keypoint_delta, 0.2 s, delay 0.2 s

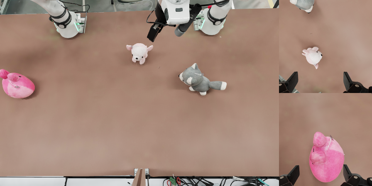R -872 792 438, 52 84 -18, -29 -3 -96, 88. L 56 557 459, -17 98 12, -56 1 -83, 89. Camera 1041, -3 94 34, 100 3 0

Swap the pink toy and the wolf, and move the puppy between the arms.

R504486511504499506498504498 L500500500502500504497500496
